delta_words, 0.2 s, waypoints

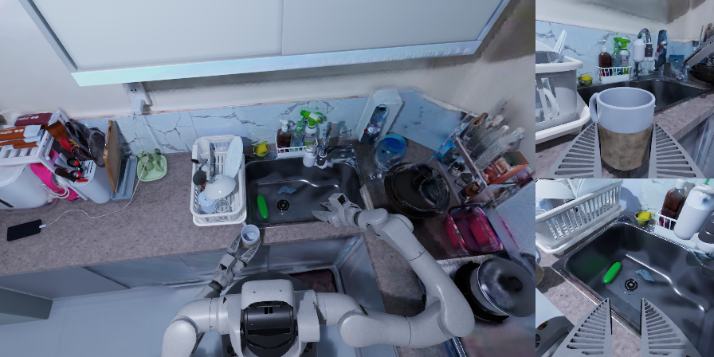R 212 1100 519, -44 74 50, 74 -1 67, 45. L -87 1187 416, 48 23 84, 87 -1 -50, 79. Camera 1462, -1 85 52, 100 1 0

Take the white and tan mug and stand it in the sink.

R left 31 away 6 tipaway 0 open 1 L right 55 up 2 away 40 tipaway 1 cw 1 close 13
